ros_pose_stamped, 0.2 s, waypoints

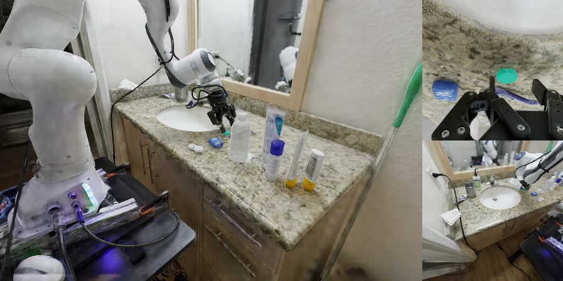R 566 -85 20, -3 -55 -84, 100 -7 1, 60. Camera -94 -581 380, 66 60 -45, 68 -73 2
pose: {position: {x: 0.5664, y: -0.0851, z: 0.0196}, orientation: {x: 0.701, y: 0.653, z: -0.206, w: 0.198}}
gripper: {position: 0.0598}

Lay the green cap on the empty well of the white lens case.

pose: {position: {x: 0.5561, y: -0.0798, z: 0.0189}, orientation: {x: 0.728, y: 0.667, z: -0.116, w: 0.108}}
gripper: {position: 0.0600}
